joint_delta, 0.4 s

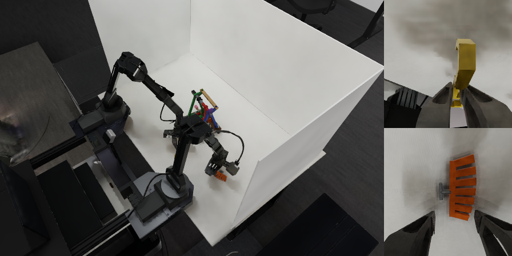R joints -1 11 56 -2 20 75, 243 -288 26, 4 1 -100, -95 -30 -5, 49. L joints -55 26 23 -43 42 -71, 155 -92 61, -31 -35 -88, 75 -66 0, 7. Camera -222 -696 1231, 36 46 -81, 79 -61 0

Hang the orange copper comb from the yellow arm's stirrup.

R500537504491468511502 L500500500500500500493
